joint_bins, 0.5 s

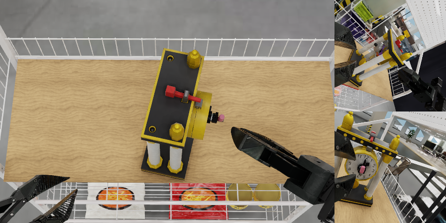R joints -17 -54 37 -108 -112 20 -6, 516 -89 189, 61 73 -31, 21 -53 -82, 27. L joints -66 83 -115 -108 31 -35 6, 423 194 186, 62 -76 -20, -75 -50 -43, 21. Camera 238 30 1025, 35 0 -94, 1 -100 0

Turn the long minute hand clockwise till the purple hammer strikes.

141 118 125 119 128 121 134 153 128 128 128 128 128 128 128 56
